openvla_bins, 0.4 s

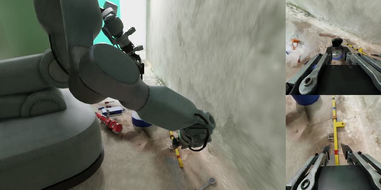R 174 260 741, -2 56 83, 100 -1 3, 34. L -9 -158 939, 47 64 61, 57 31 -76, 26. Camera 558, 0 -93 -36

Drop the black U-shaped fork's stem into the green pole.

128 128 128 128 128 128 85 130 137 128 126 125 126 0
